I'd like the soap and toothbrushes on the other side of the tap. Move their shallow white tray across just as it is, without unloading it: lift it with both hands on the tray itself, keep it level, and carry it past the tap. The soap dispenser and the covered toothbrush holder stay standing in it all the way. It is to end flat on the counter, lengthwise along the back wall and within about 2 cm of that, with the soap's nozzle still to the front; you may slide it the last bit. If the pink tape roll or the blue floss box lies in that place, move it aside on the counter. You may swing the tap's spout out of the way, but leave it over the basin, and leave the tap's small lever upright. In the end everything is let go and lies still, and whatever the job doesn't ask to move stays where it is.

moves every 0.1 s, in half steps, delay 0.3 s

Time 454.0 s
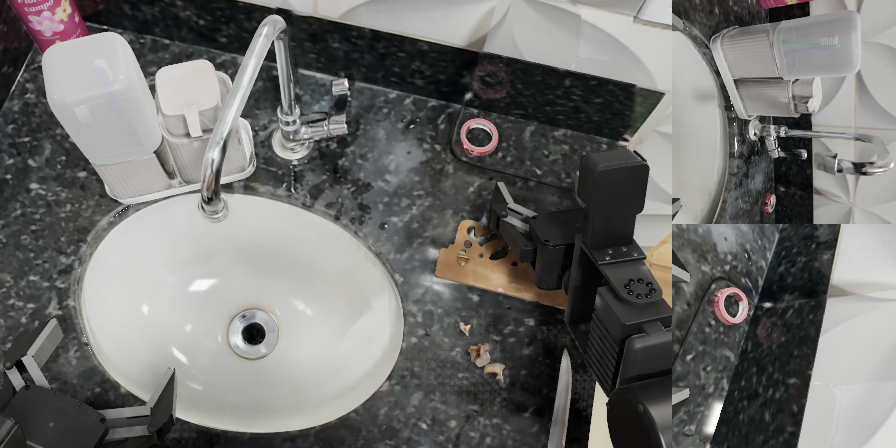C569 R551678331491553584599498511076e568659205 L454665288537527589592499462106e408621161

R470516549502510498500
R467522551
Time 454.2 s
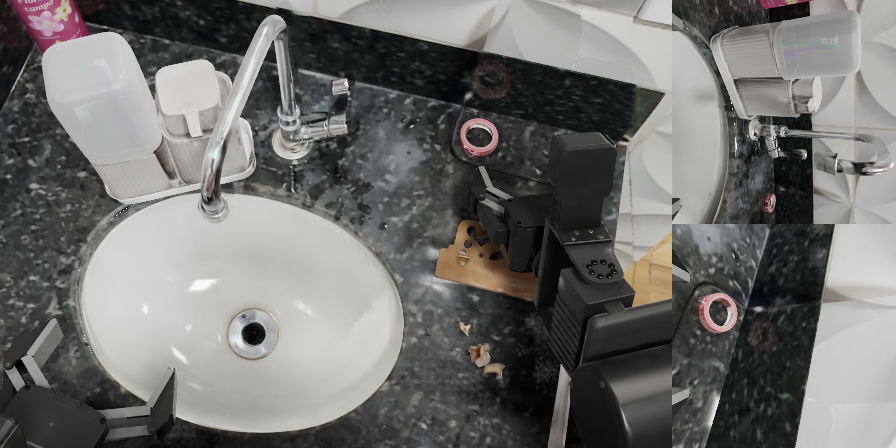C569 R545678334493553584600500509076e565659209 L454665288537527589592499462106e408621161

R482524547
R498522541e517484538
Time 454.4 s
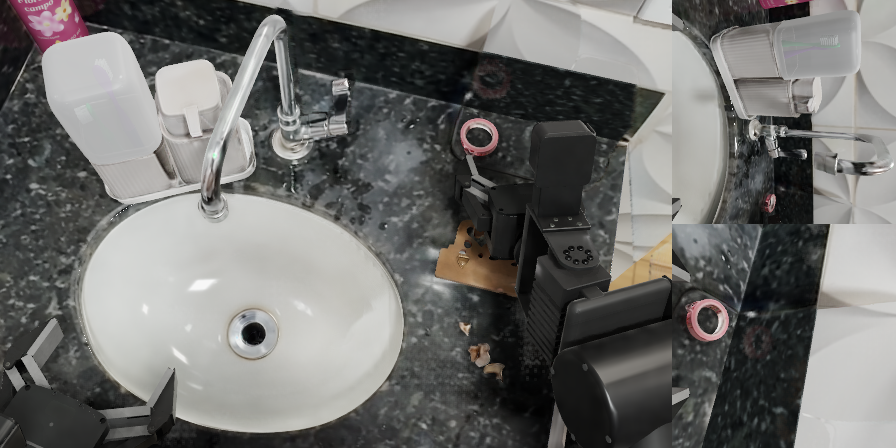C569 R543680339497553585600498504076e563659213 L454665288537527589592499462106e408621161

R497516537e523482537
R506510525
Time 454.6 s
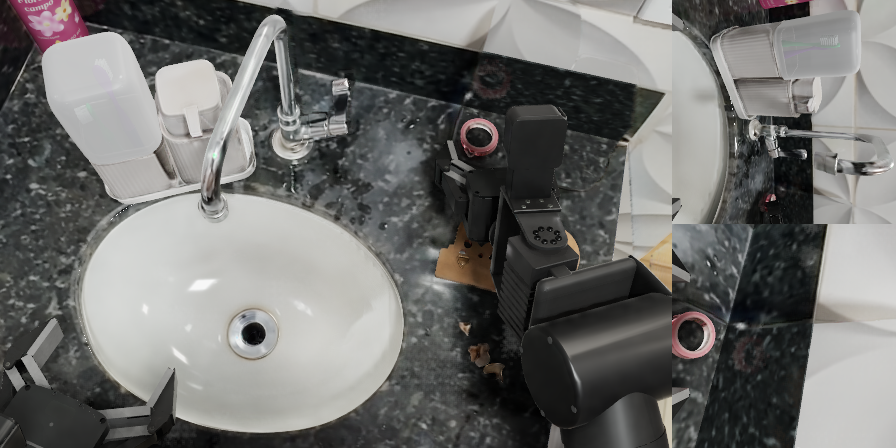C569 R541683344497553585600498504076e562658217 L454665288537527589592499462106e408621161

R502504514
R501502506500500500460
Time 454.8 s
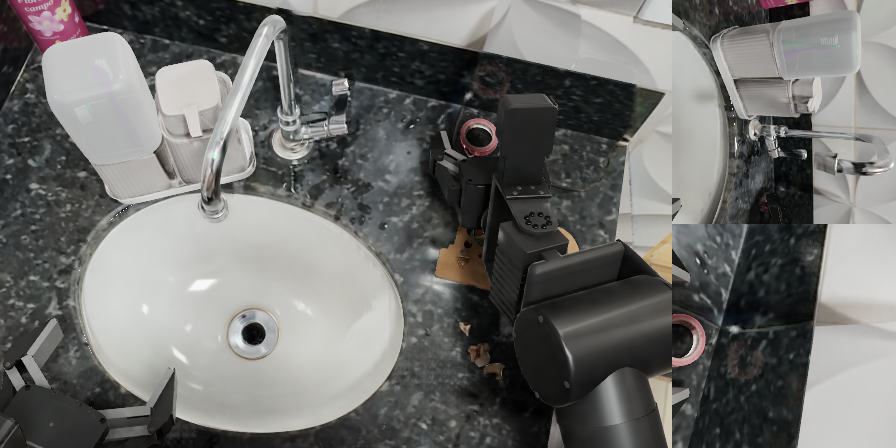C569 R540685348497553585600499504076e563656220 L454665288537527589592499462106e408621161

R498500502500500500460e513494506
R498498502500500500464e513496504
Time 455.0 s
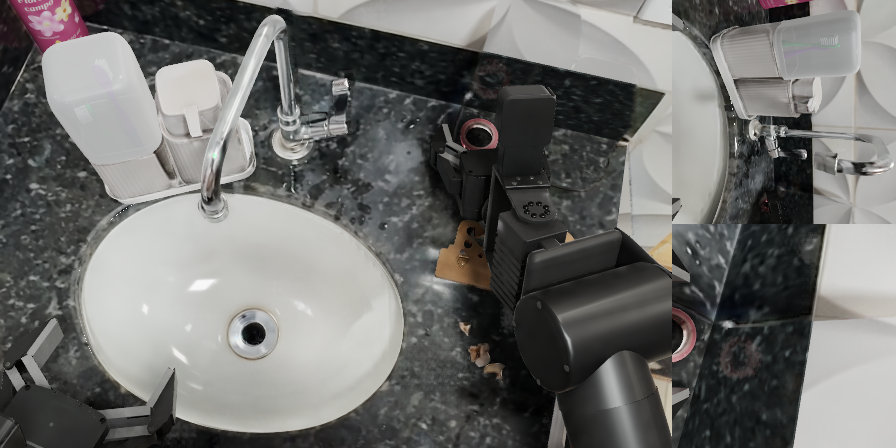C569 R540685349497553585600498504076e564656222 L454665288537527589592499462106e408621161

R504500501500500500482
R504500499500500500487
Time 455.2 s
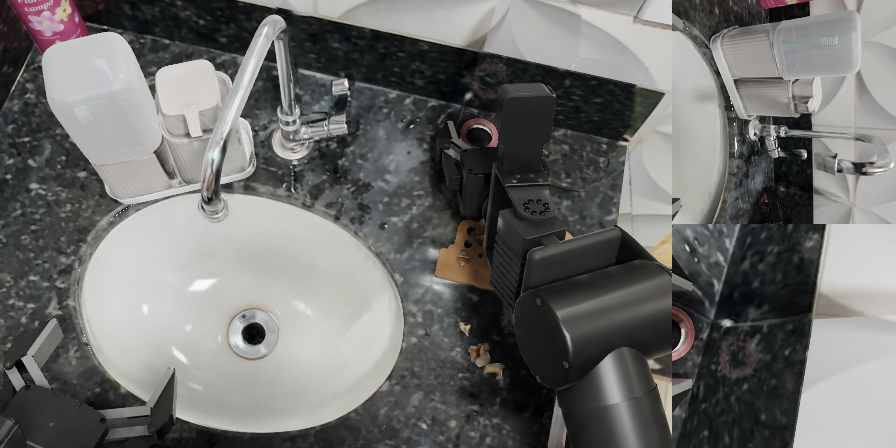C569 R540685349497553585600499504046e564655222 L454665288537527589592499462106e408621161

R502500500500500500487
R502500500500500500487
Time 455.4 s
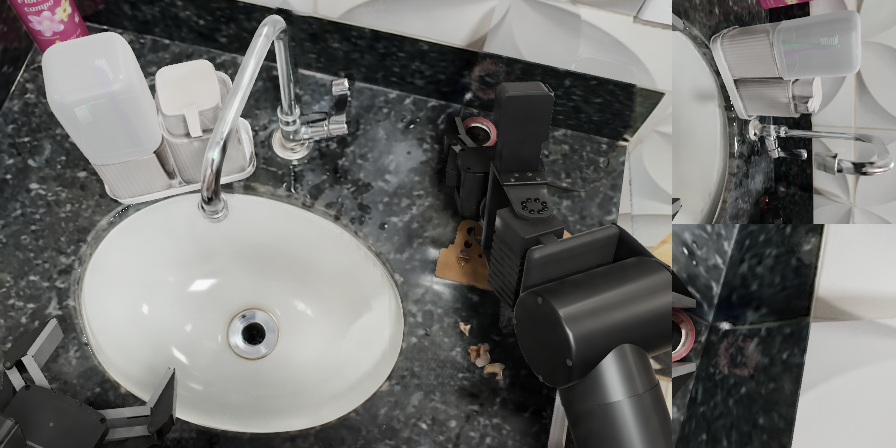C569 R540685349497553585600499504041e565655222 L454665288537527589592499462106e408621161

R501484494
R500468488
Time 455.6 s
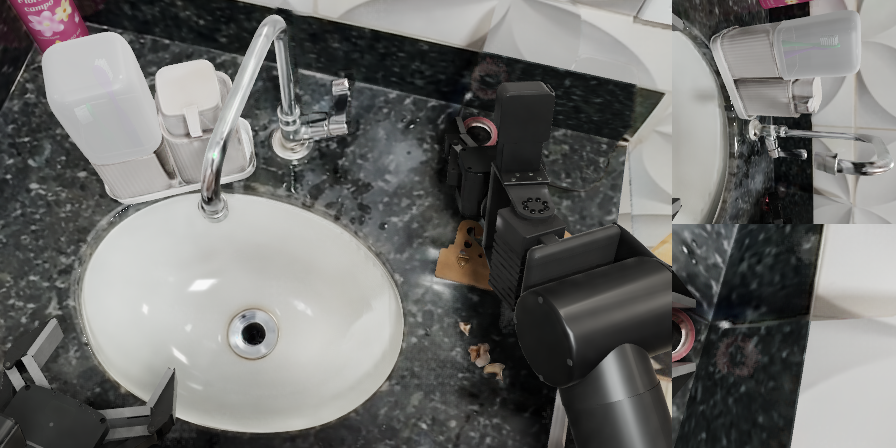C569 R540685350497553585600499504041e565655222 L454665288537527589592499462106e408621161

R502458488
R504458485e526494498
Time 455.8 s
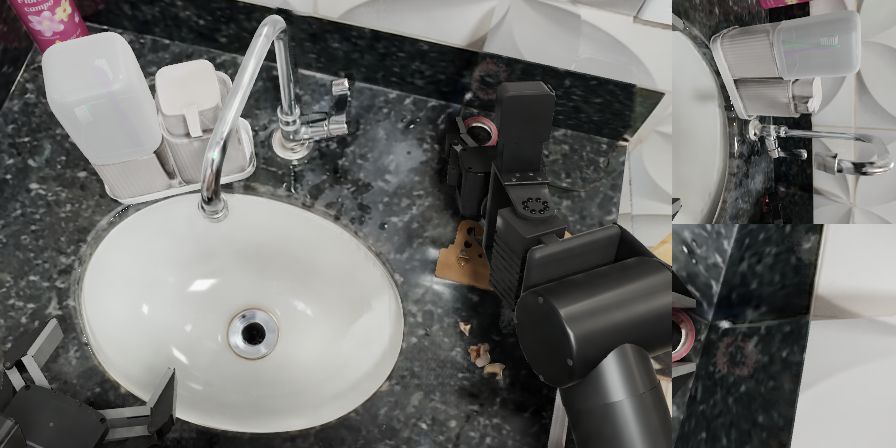C569 R540684349497553585600499504041e565655222 L454665288537527589592499462106e408621161

R503476492e524492501
R504490499
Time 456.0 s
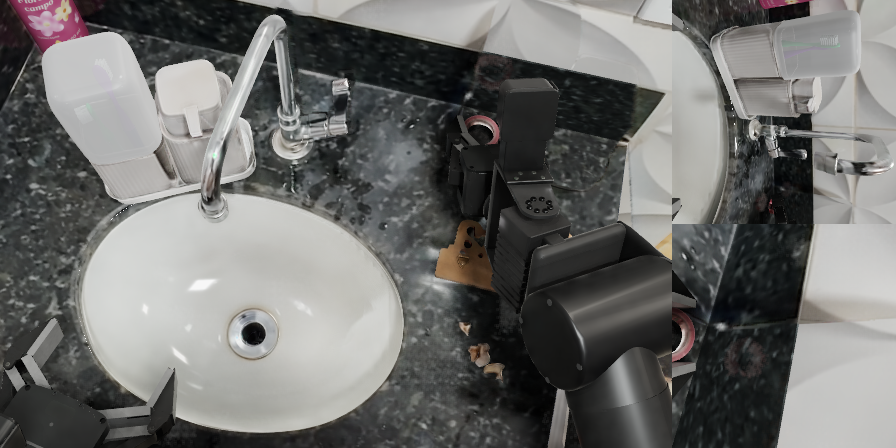C569 R540680347497553585600499504041e566655222 L454665288537527589592499462106e408621161

hold
hold
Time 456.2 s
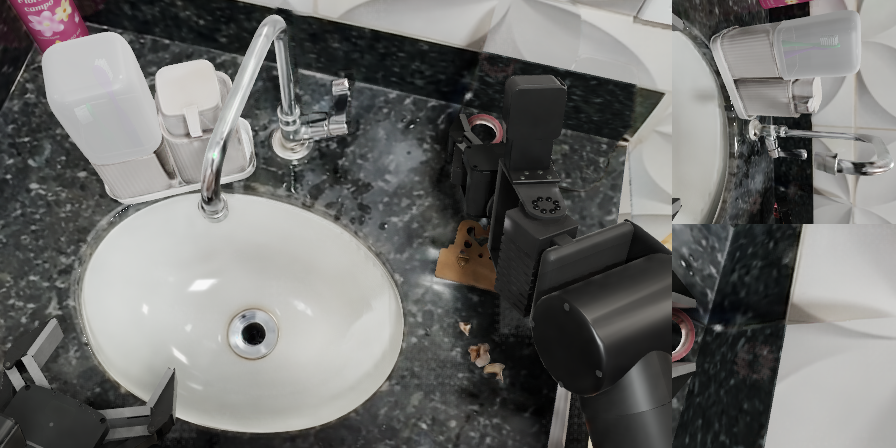C569 R541677346497553585600499504041e568654222 L454665288537527589592499462106e408621161

hold
hold
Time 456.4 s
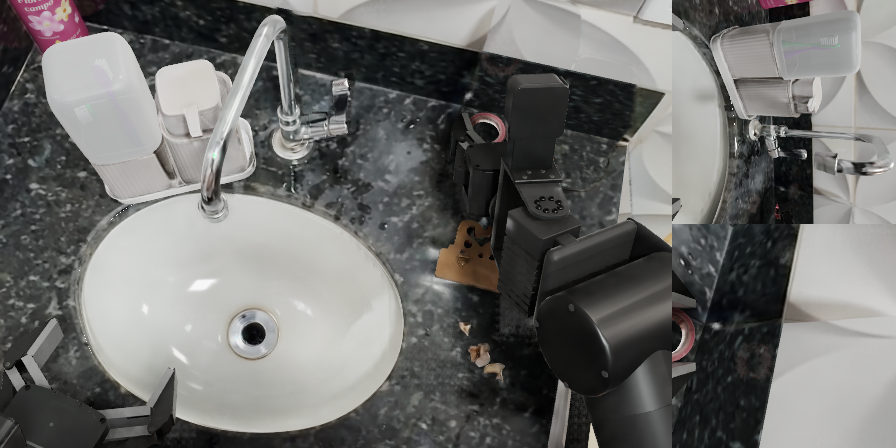C569 R540677346497553585600499504041e569654222 L454665288537527589592499462106e408621161

R496498488
R492500475500496500490
R487506449498492500490
R485506433498490500490
R485506437500492500490e530504451
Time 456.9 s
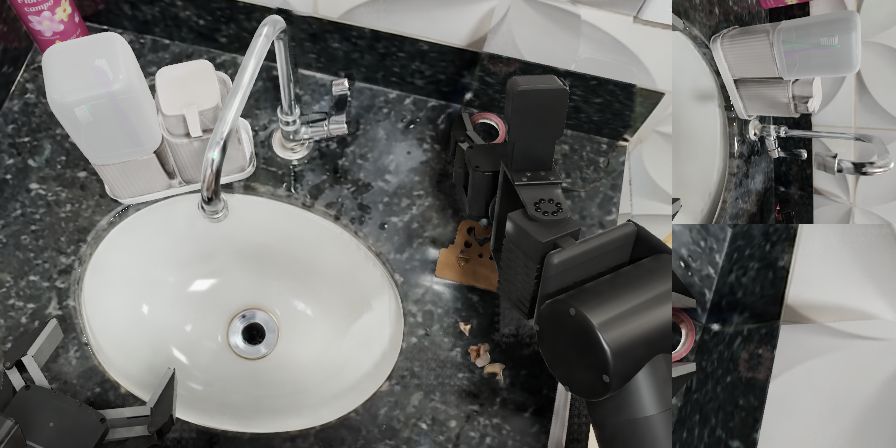C569 R540676344496552585600499505041e570655220 L454665288537527589592499462106e408621161

R485506437500492500490e532502451
R482506430500490500490
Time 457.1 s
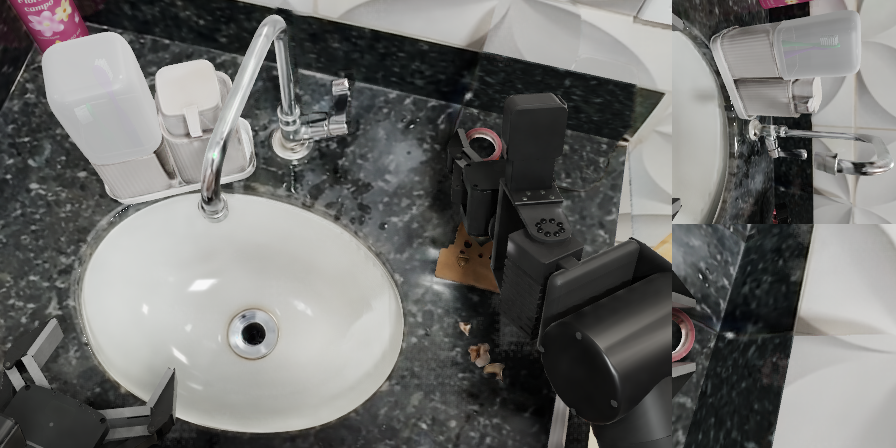C569 R538676338493553585600499509041e572655215 L454665288537527589592499462106e408621161

R482506426498490500490
R482506426498490500490
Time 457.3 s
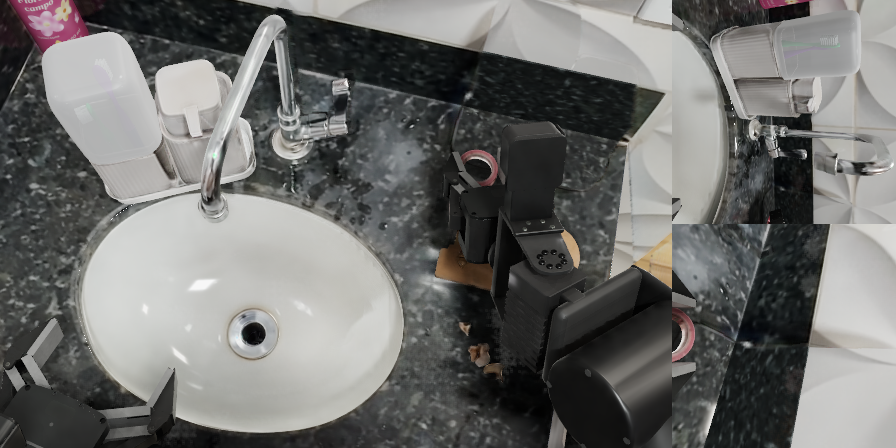C569 R536677332491552585599499512041e575656210 L454665288537527589592499462106e408621161

R482504428500490500490
R482506428500490500490
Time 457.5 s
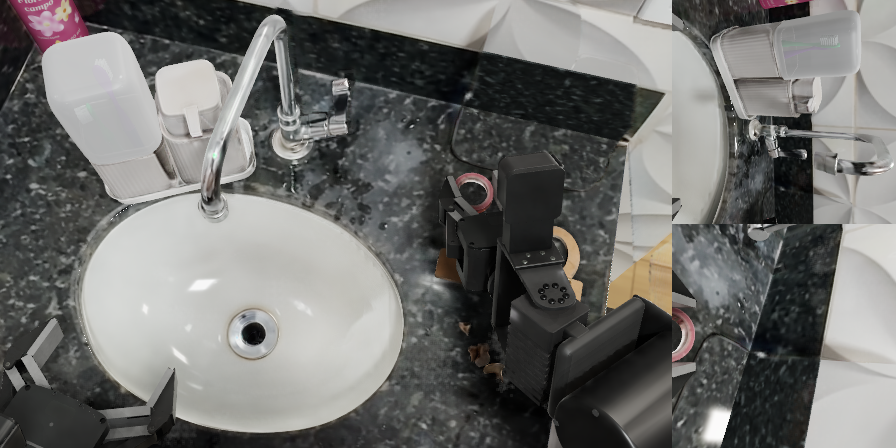C569 R534677324487552584599499516041e578656204 L454665288537527589592499462106e408621161

R480506426498490500490
R480506426498490500490
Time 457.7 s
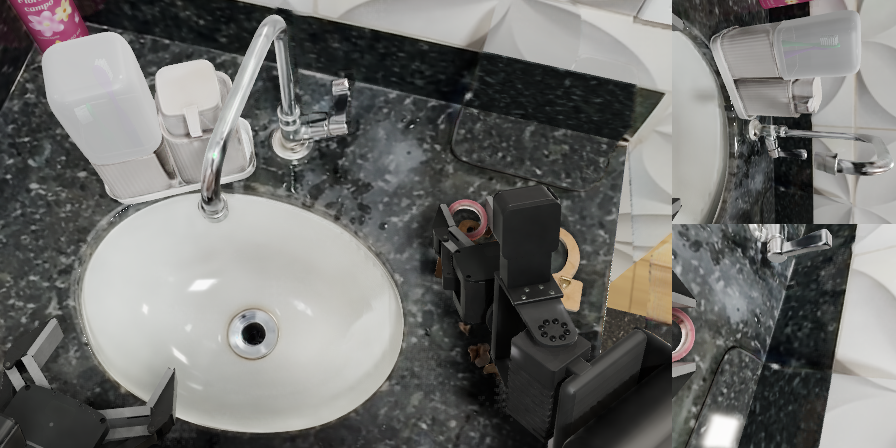C569 R533677317485552584598499519041e580655199 L454665288537527589592499462106e408621161

R480504426498490500490
R482506426498490500490
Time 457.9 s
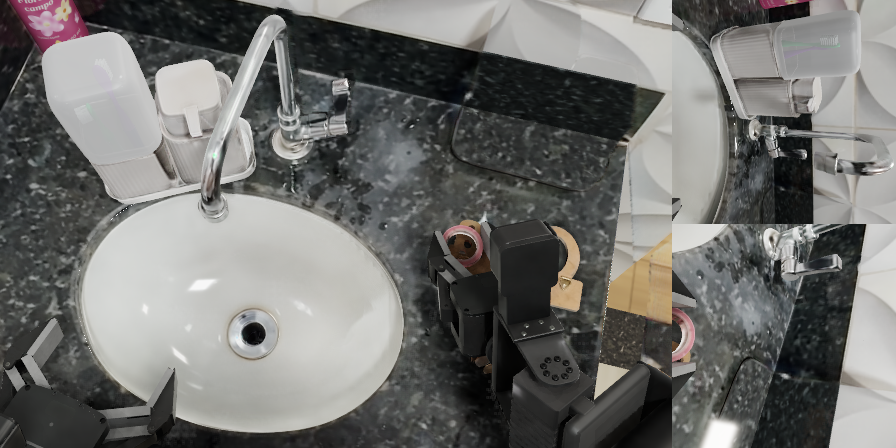C569 R531677312482552583598499522041e582654194 L454665288537527589592499462106e408621161

R480506426500488500490
R479508424498488500490e516478439
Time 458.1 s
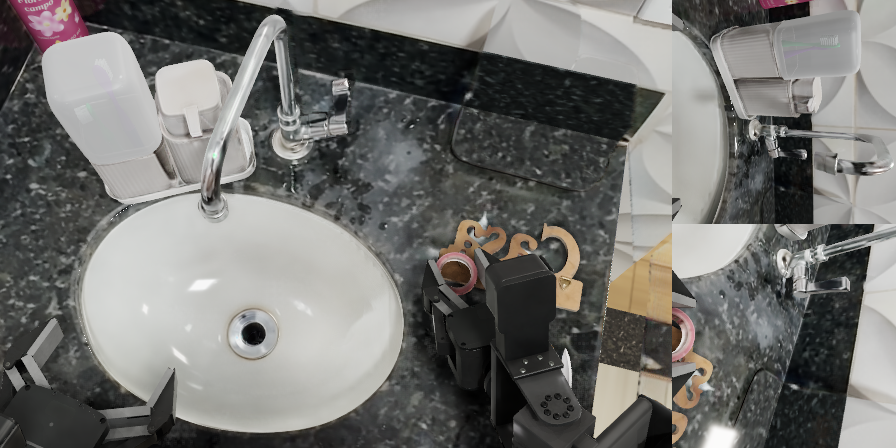C569 R529677305479552583597499525041e584653189 L454665288537527589592499462106e408621161

R481512424498490500490e514476438
R486514431498494500490
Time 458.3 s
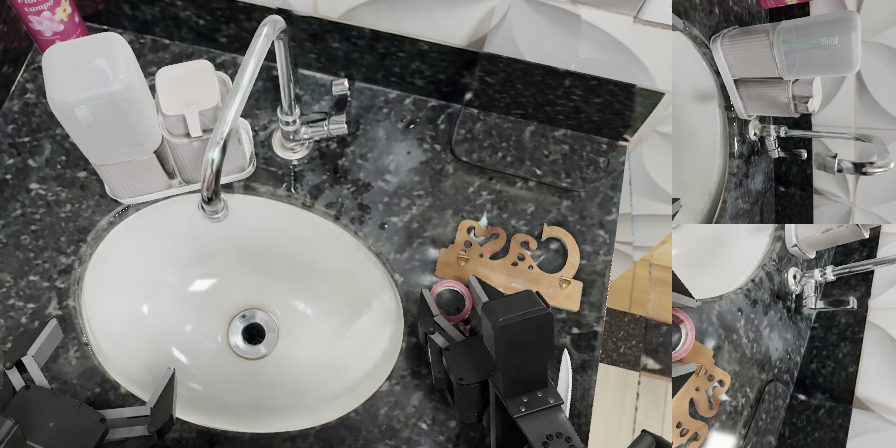C569 R527677296476552582596498530041e587650182 L454665288537527589592499462106e408621161

R487518437498494500490
R490512457
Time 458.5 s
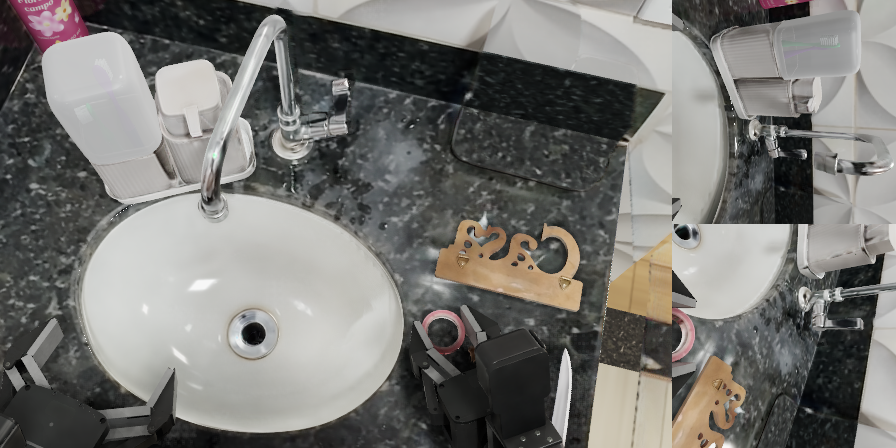C569 R525677289473552581594498533041e589648176 L454665288537527589592499462106e408621161

R493518467
R496518472
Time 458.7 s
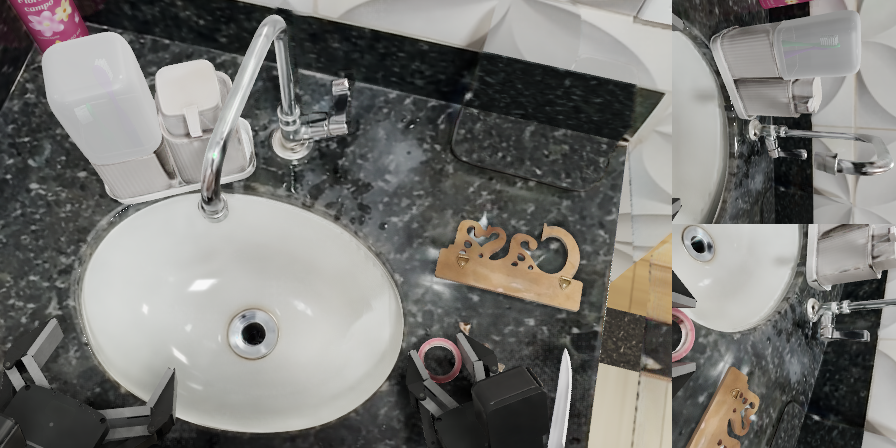C569 R524678283471552581594498535041e591645172 L454665288537527589592499462106e408621161

R498520474
R499518478498498500490
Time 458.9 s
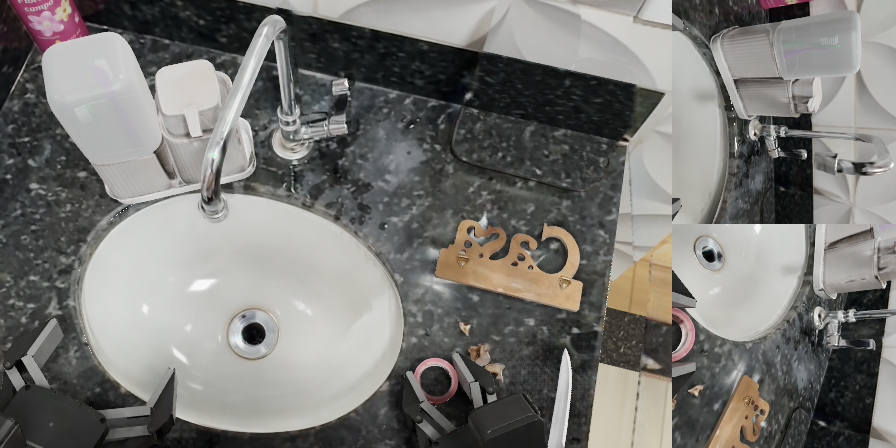C569 R523679280471552580594498535041e592643169 L454665288537527589592499462106e408621161

R500514482
R498514484
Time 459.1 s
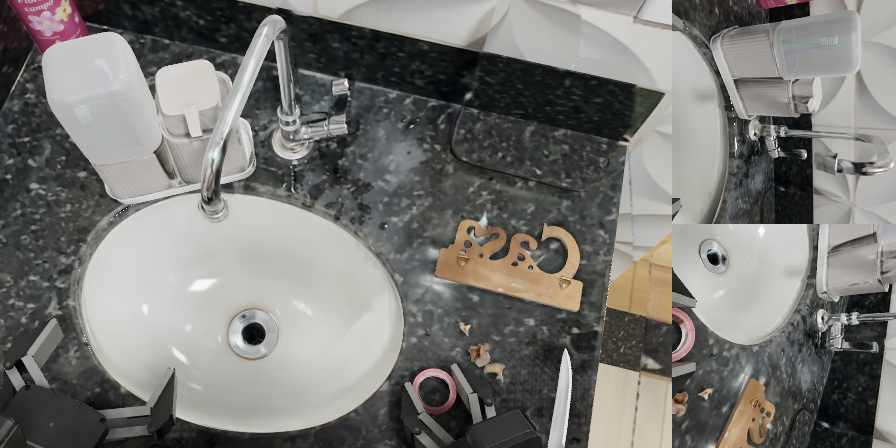C569 R523681277471552580594499535041e592642167 L454665288537527589592499462106e408621161

R498510488
R499512490
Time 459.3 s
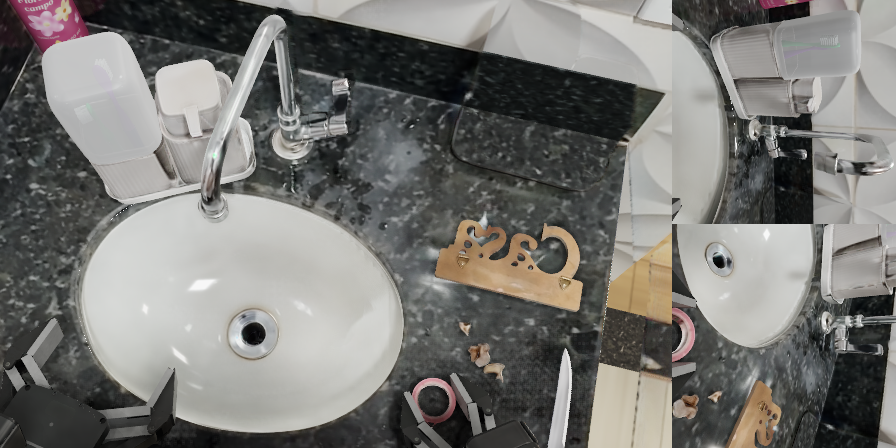C569 R523682276470552580593499536041e593641166 L454665288537527589592499462106e408621161

R501514490
R499514490
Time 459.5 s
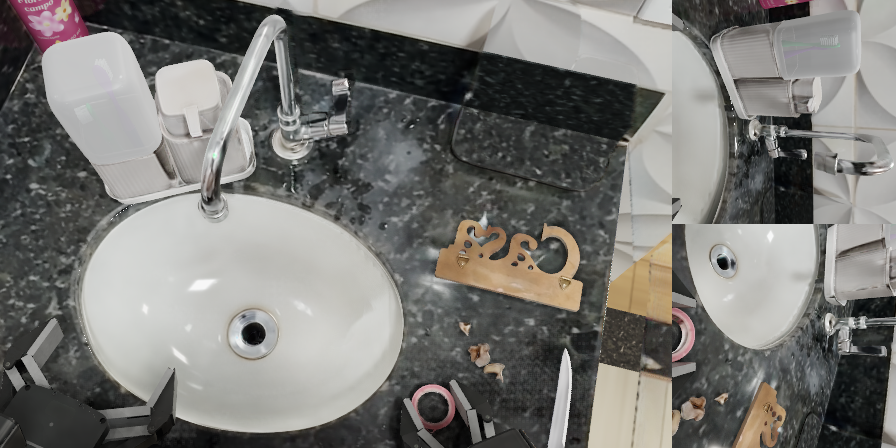C569 R523683274470552580593499536041e593641166 L454665288537527589592499462106e408621161

R499508494
R500504498
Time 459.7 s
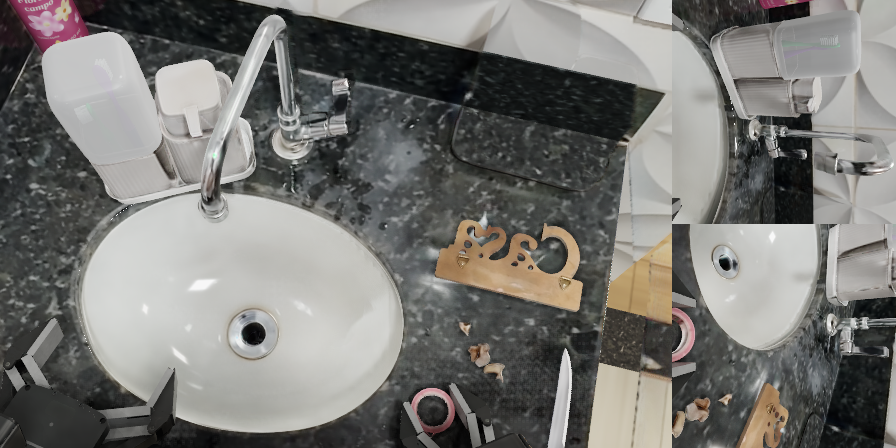C569 R523684274470552580593499536041e593640165 L454665288537527589592499462106e408621161

hold
hold
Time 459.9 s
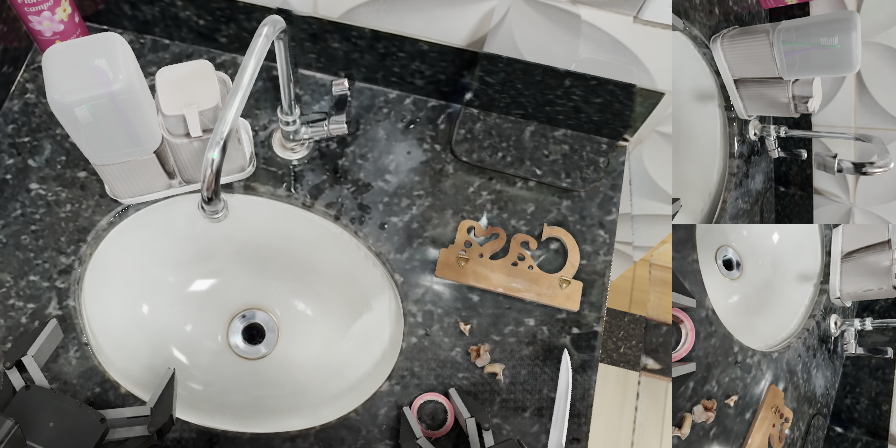C569 R523685273470552580593499536041e593640165 L454665288537527589592499462106e408621161

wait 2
R500500500500500498522 L498502502497496496500
R500500500500500498522 L495504507497494492500
R498490500500500500517 L492504513494488483489e476508517
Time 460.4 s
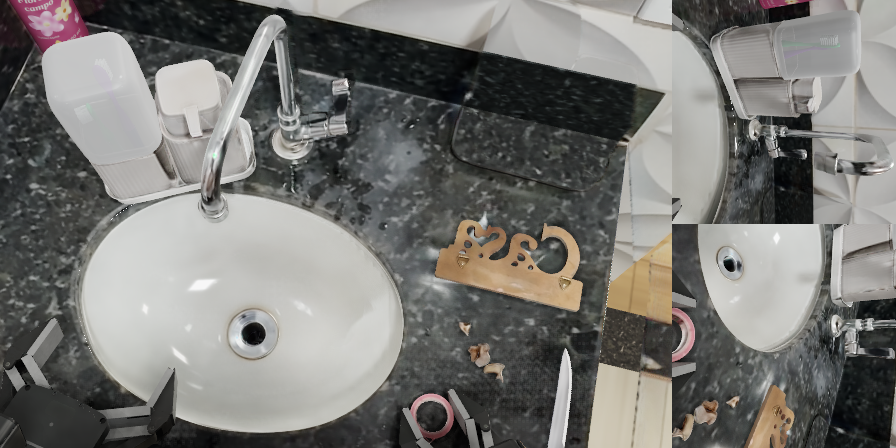C569 R523685273470552580593499536041e593640165 L454665288537527589592499462106e408621161

R498484498500500500505 L486510518489482477489e469512522
R498468498 L491510519489484475484
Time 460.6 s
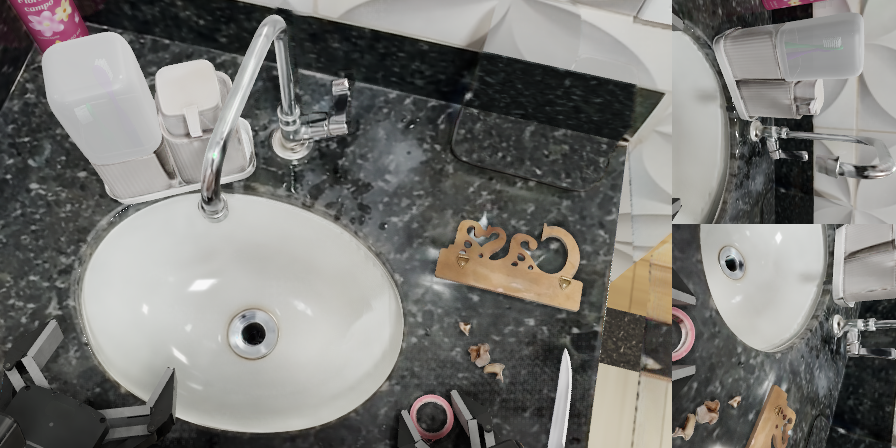C569 R523685273470553580593498536058e593640165 L453666288536527589593496464106e408621162

R496458499 L489510522490480473490
R484464516504496501500 L483510525490478473486e496524517
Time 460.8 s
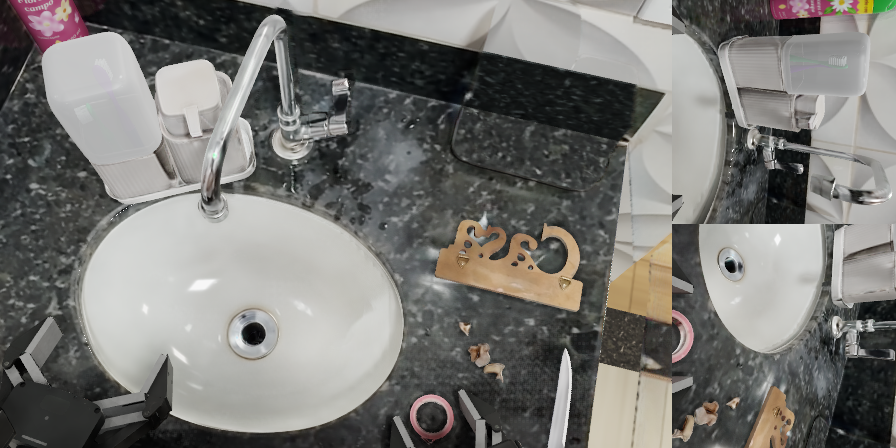C569 R522684273470553580593499536062e593640165 L452667290532528591595486471097e406622163

R474476534508492503500 L485512524490478471490e481522525
R464490549508490503506 L489510522492482473485
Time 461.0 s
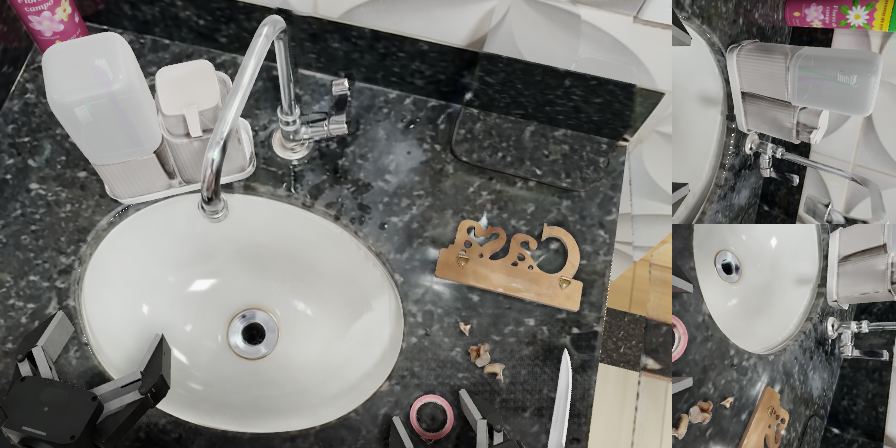C569 R522680272470553579593499536062e593640165 L450668292528529591595476478089e406624164

R460498558508490503506 L489510522492480475490
R473496540506494503500 L490506516496486484494e484514518
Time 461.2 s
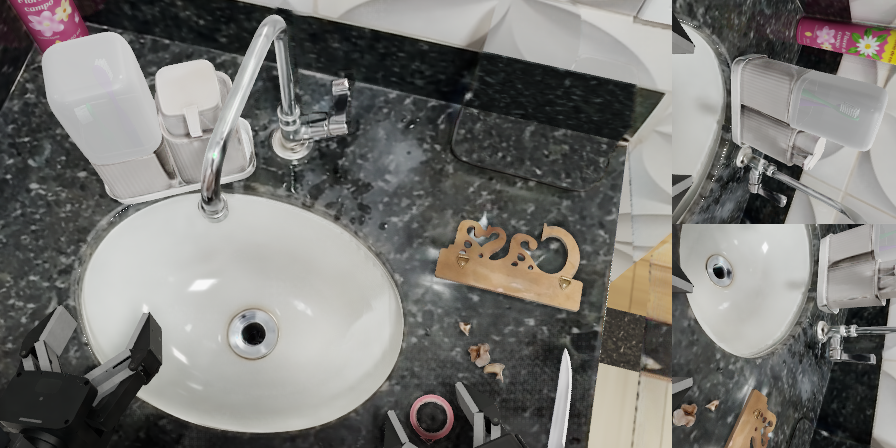C569 R519677275467550580592499539062e592642168 L448669294523530593593464488081e407627166

R473498538506492503500 L492506515496486482490e471512526
R463502552508490503500 L492510517495484476491
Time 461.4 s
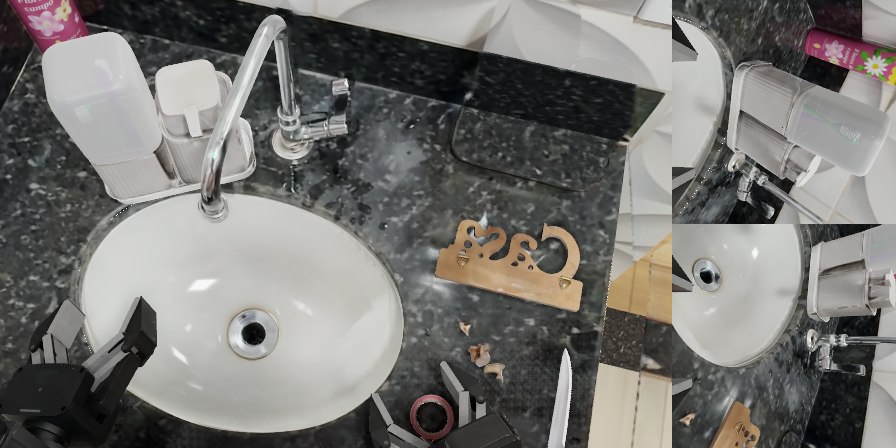C569 R516677279464549580591499542065e591644171 L448670296521531593590458494074e406628167

R475498540506494501500 L496506513498490484494
R473496538506494503506 L492506513496486482490e487514520
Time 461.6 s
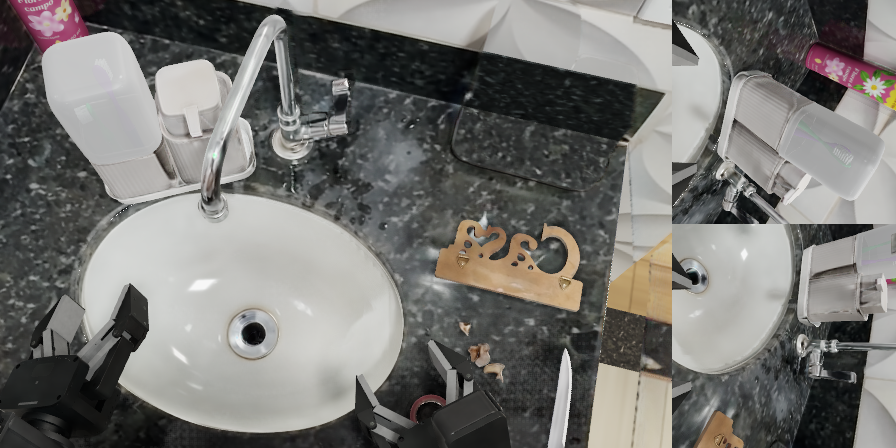C569 R513677284460546580589499545067e588648176 L446671297516532593587450502068e406630169

R462500550509490505506 L486510518494480475491e483518527
R473500538506492503505 L498506514498490484494
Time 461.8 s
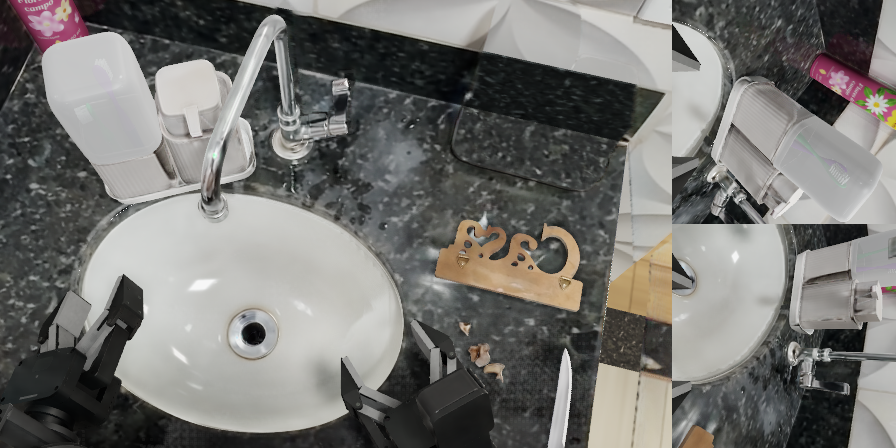C569 R510677289458543580588499547067e587650180 L445672299515532594583444506063e405632171

R473500540506494503505 L494506515498488484490
R463502552509490505500 L487508520497482476491e499522522
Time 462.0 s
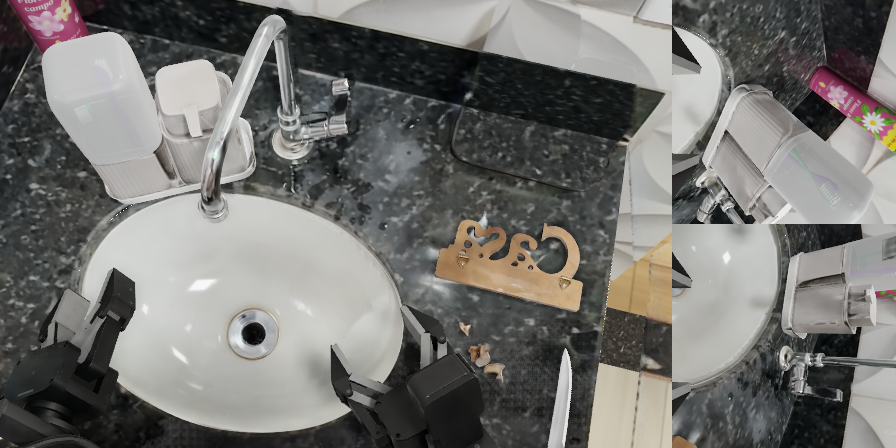C569 R506678293454540579586499550072e585652183 L443673301510533594576437514055e405633172

R473500538505494503500 L492506513498486482494e483514527
R475498540504494501500 L496506515498488484490
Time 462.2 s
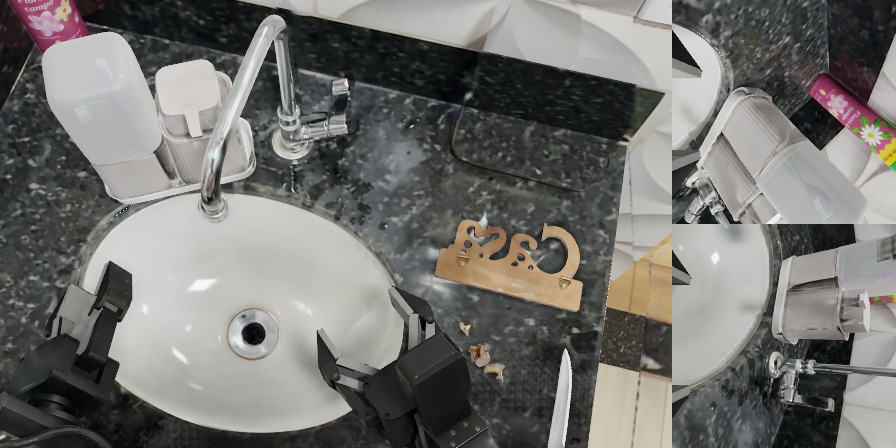C569 R503678297452538579585499552074e583654187 L443673302509533594572433517051e405635174

R460500550509490505500 L491510519497482476491
R473498540506494503500e474512530 L492506515500486482494
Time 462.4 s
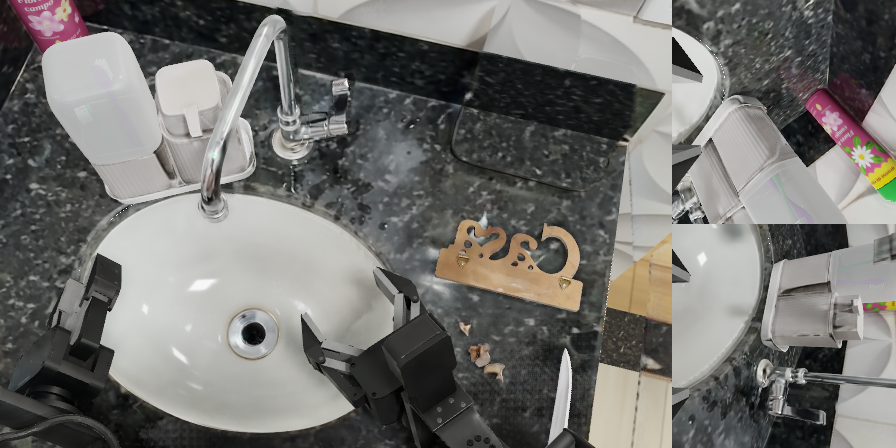C569 R500678301449535578584499555076e581655191 L441674303505533594566428522046e405637176

R473502538505494503507 L492506513500486482490e493516525
R465500551507490505507 L488510518498480474491e492520531
